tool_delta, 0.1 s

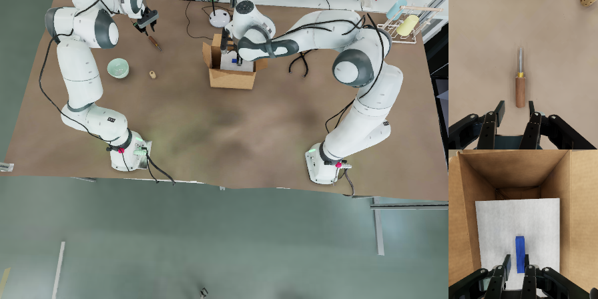R 87 1034 756, 1 100 5, 9 -6 99, 25. L -433 1115 1016, 0 100 0, -77 0 -64, 42. Camera 1201, 1 97 26, 100 -1 0

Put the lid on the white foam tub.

R512497508503500498501 L500500500500500500499
